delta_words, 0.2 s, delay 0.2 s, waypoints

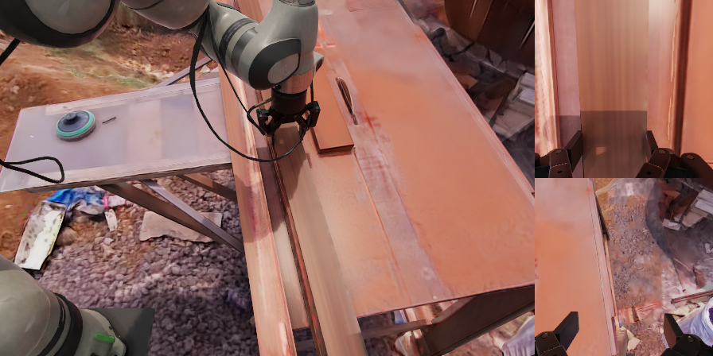R 673 342 475, 0 89 46, 100 2 -4, 88. L 45 686 604, 0 100 0, 98 -1 18, 67. Camera 726, 0 82 58, 100 0 0

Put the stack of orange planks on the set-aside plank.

L down 1 tipaway 0 close 40
